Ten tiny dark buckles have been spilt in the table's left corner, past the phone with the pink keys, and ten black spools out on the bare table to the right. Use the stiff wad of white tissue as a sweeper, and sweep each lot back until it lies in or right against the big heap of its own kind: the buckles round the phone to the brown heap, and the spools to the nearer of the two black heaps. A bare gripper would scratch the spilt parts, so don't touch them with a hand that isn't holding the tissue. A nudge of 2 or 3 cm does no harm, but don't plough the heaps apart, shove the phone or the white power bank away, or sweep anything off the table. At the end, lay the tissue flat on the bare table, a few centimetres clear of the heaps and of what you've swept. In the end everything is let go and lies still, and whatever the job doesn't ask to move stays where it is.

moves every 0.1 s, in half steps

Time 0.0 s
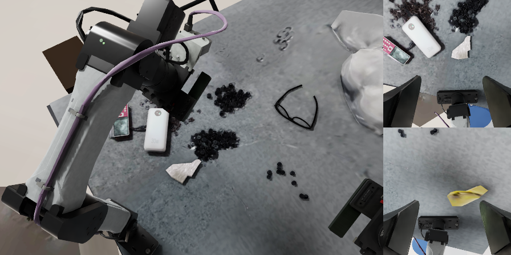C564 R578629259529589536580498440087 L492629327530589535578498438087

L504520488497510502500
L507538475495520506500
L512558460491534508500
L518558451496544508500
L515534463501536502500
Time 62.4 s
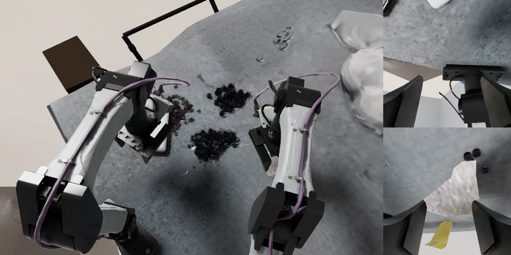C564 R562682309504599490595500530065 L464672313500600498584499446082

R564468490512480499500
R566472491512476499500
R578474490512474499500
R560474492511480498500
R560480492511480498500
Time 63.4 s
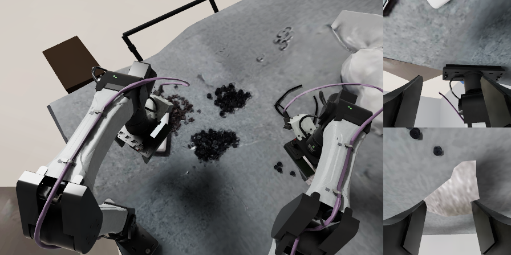C564 R589684305505600496587498549065 L464672313500600498584499446082

R520516508503488501500
R515522507501490502500
R512528504501492502500
R514528503501494502500
R514528503
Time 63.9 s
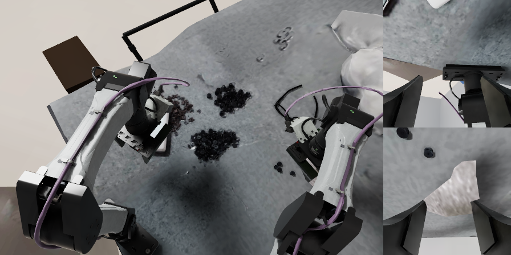C564 R592688305506600497584497554065 L464672313500600498584499446082

R513524505501494502500
R509524503
R504520502
R500516500
R499514498
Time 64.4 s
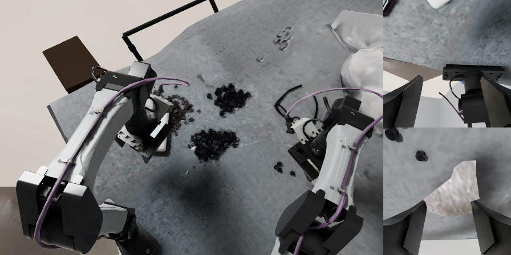C564 R594691306506600498583496556065 L464672313500600498584499446082

R498516497
R500500500500500500500
R500500500
hold
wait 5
R492510510500488500500
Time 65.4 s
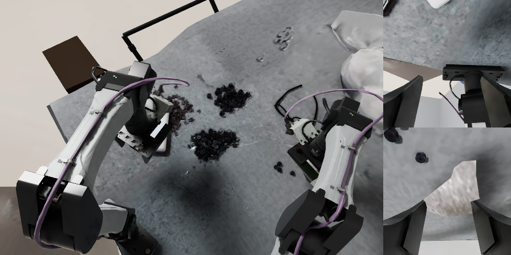C564 R594692306506600498583497556065 L464672313500600498584499446082

R485526520501474502500
R482544520499462503500
R482556520501458504500
R486548522504466502500
R491536523507478500500
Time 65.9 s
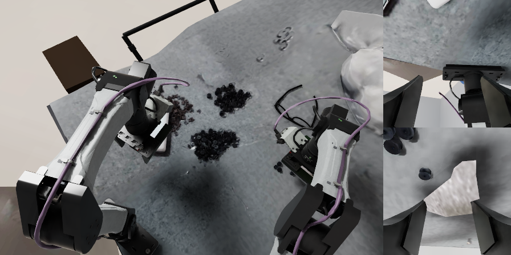C564 R593701306504600495572500569065 L464672313500600498584499446082

R495530521507486500500
R494528519507492500500
R491532516506494501500
R490538514504496499500
R474532511
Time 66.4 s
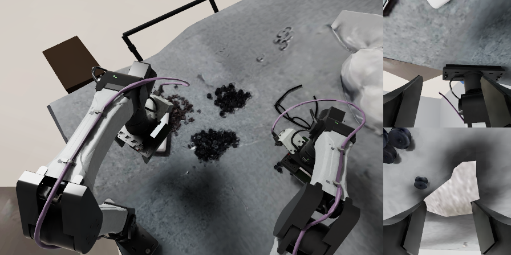C564 R593704307506600497570498572065 L464672313500600498584499446082

R459524511504500502500
R439518513505504504500
R417510514505508507500
R395510514505512511500
R381506511506514513500
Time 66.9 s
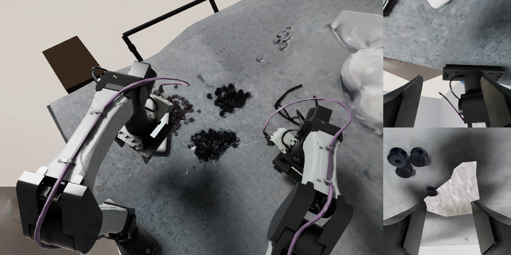C564 R587703308513599498570493571065 L464672313500600498584499446082

R378506506505518514500
R380502505505522514500
R384504505505528514500
R386508504505530514500
R385510502505534514500
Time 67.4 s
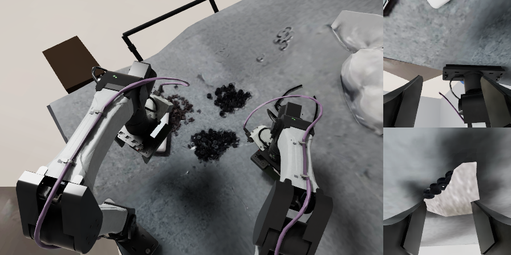C564 R571703308513599496576493565065 L464672313500600498584499446082

R383512503503538515500
R381508507503542515500
R379508508501546516500
R376506510500550517500
R377502512498554518500
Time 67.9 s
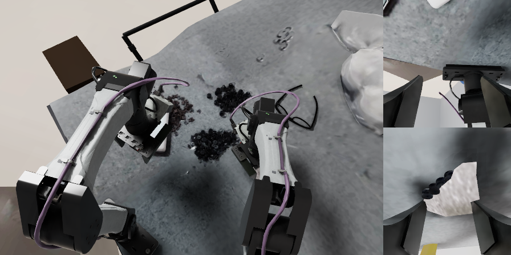C564 R555703311511599497587492548065 L464672313500600498584499446082

R389500511493556515500
R399502504489560512500
R405504503487560509500
R407502503487560506500
R411506505487558506500
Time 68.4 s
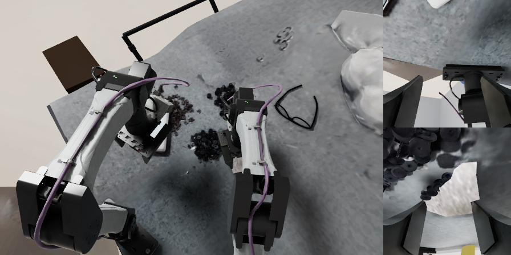C564 R540703317507600495598494519065 L464672313500600498584499446082

R415504507487554506500
R426506505487548506500
R433510502487544506500
R453484489487532506500
R468462478489522505500
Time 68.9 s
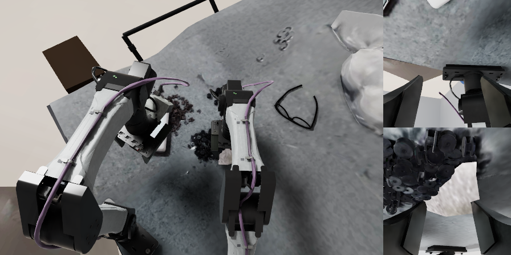C564 R532703321506600493600494497065 L464672313500600498584499446082

R478420472489514505500
R484388470492508506500
R495370457493506505500
R506378431489504505500
R525396417487502506500
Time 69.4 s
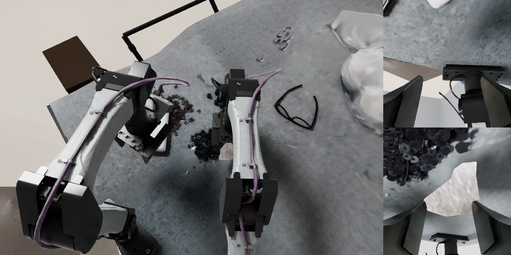C564 R532689319505600493600494494065 L464672313500600498584499446082

R549396423493502505500
R555406433
R561440451499498506500
R553470464498496504500
R546488475498494504500
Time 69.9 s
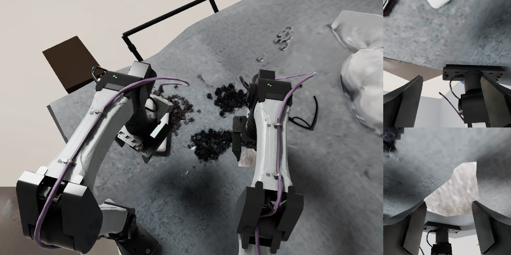C564 R545681312504599491600495492065 L464672313500600498584499446082

R538490488502494503500
R527488496507494503500
R518498497507496503500
R509504496507496503500
R506502498508496502500
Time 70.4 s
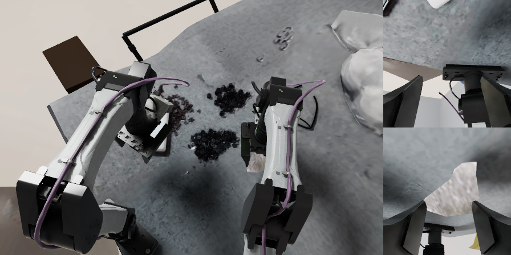C564 R551687309503599487600496494065 L464672313500600498584499446082

R504492502510498500500
R506484505514498500500
R506482505514498500500
R507484503513500501500
R503478505513500501500
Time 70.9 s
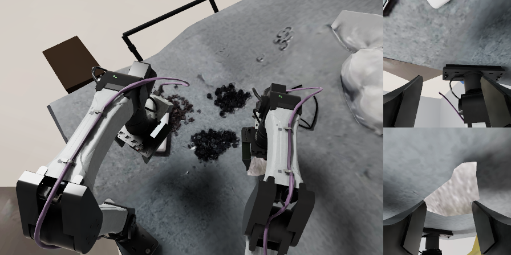C564 R552692309503599488600496494065 L464672313500600498584499446082

R502474506513500501500
R499470506513500501500
R498470504512500499500
R500500500500500500500
R500500500
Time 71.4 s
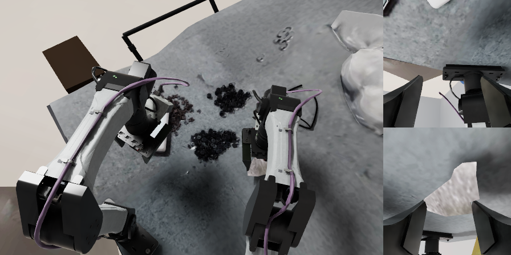C564 R552693309503599489600496494065 L464672313500600498584499446082

hold
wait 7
R500516500504500502500
R501534502509500503500
R500548500511500505500
R499544503513500505500
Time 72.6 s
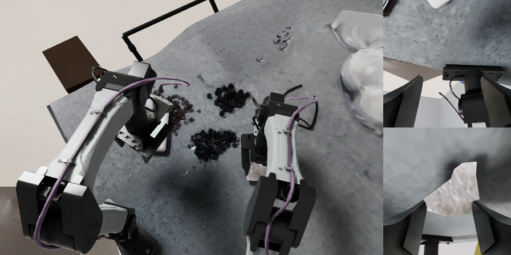C564 R553701307502599487600497494065 L464672313500600498584499446082

R499520516518500505500
R498504521518500502500
R498492518516500501521
R497490517516500501521
R496490515513500501515
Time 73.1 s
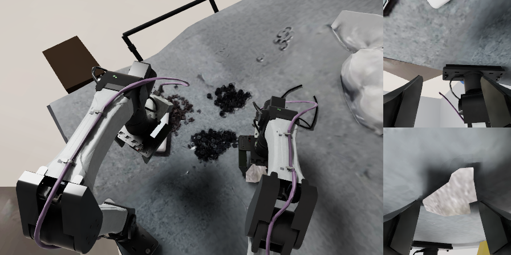C564 R554704308501600490600498494085 L464672313500600498584499446082

R492490510511500502500
R492490510511500502500
R492490510511500502500
R492466510510500500500
R493440507508500502500
R494398499508500502500
R496358488508500502500
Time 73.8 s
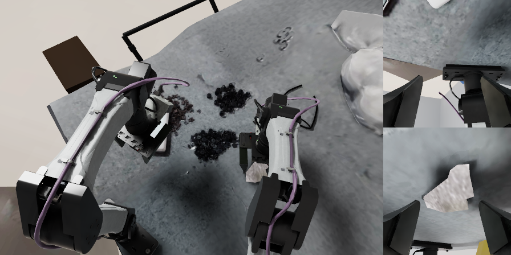C564 R554699310502600493600498494085 L464672313500600498584499446082

R501340456507500503500
R499370450
R503374430
R499412435
R495438440495498503500
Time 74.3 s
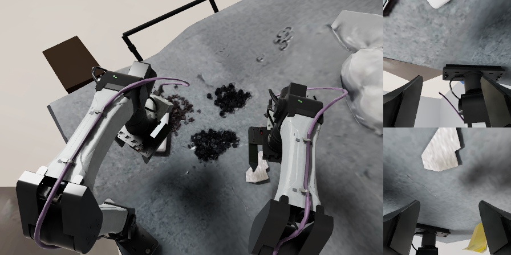C564 R557680304502600497600498493085 L464672313500600498584499446082

R494454449
R491466452495498503500
R493470454
R495468457
R495464457
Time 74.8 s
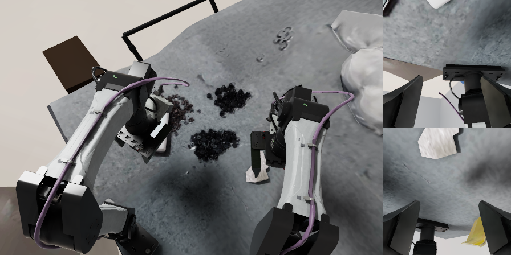C564 R557678300502600495600498494085 L464672313500600498584499446082

R494466463
R492470467
R491474472
R490476475
R490476475
R490476475
R490476475
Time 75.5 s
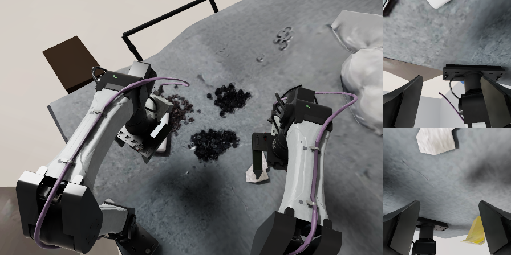C564 R557677298502600495600498494085 L464672313500600498584499446082

R490476475
R491478480
R494484487
R495496493
R498504497
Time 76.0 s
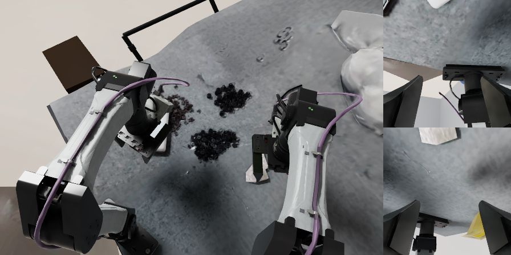C564 R556673295501600495600498494085 L464672313500600498584499446082

R499506498
R499504498
R498504501
R498504501
R498504501
R498504501
R498504501
R498504501
R498504501
R498504501
R498504501
R500504500
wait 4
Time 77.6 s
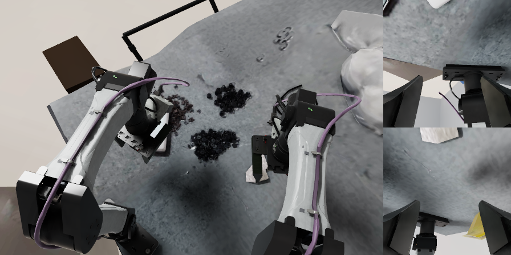C564 R556673295501600494600499494085 L464672313500600498584499446082

hold
hold
hold
hold
hold
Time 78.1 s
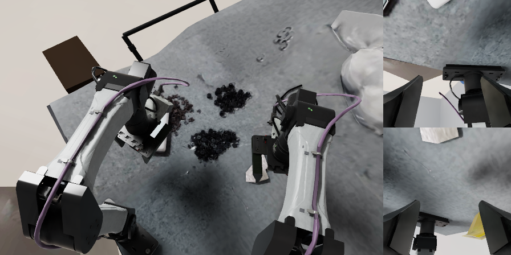C564 R556673295501600494600499494085 L464672313500600498584499446082

hold
hold
hold
hold
hold
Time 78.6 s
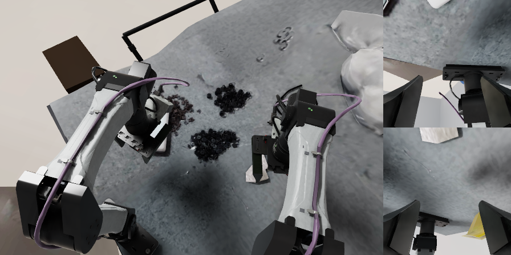C564 R556673295501600494600499494085 L464672313500600498584499446082

done
